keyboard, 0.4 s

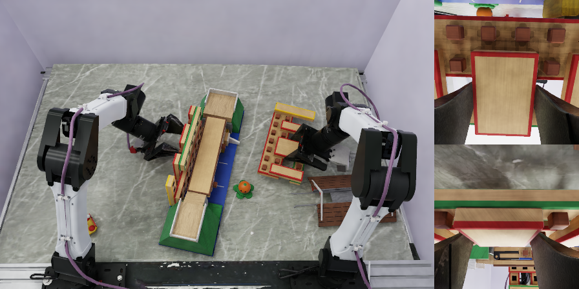R 252 916 549, -32 94 10, -29 0 -96, 63. L -65 863 531, 82 54 -18, 21 0 98, 64. Camera 974, 3 85 52, 100 -3 0

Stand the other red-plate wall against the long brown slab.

R> a12 r54 s6 i8 q13 j2 x41 L> x40
